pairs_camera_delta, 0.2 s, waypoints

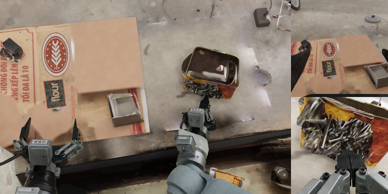R 186 0 1129, 29 -75 59, 91 3 -41, 2. L -212 49 862, 0 -78 62, 100 2 3, 101. Camera 1078, 0 -38 -92

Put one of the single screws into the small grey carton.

R: position x=-33 y=+19 z=-22 rotation rx=-6.1 ry=-3.6 rz=-1.7 grip=-2
